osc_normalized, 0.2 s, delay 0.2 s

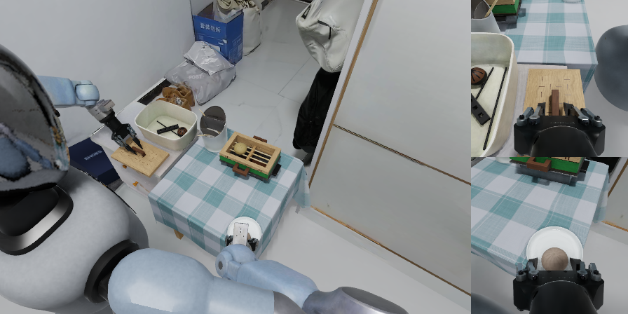R 340 -190 24, 53 23 -82, 40 -91 0, 64. L 435 383 56, 4 -57 -82, -100 -4 -2, 36. Camera -26 -387 1001, 53 33 -78, 52 -86 0

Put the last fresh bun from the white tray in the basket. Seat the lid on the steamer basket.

[-0.002, 0.001, -0.001, 0.000, 0.000, 0.000, -0.12, 0.000, 0.000, 0.000, -0.011, -0.005, -0.002, 0.44]
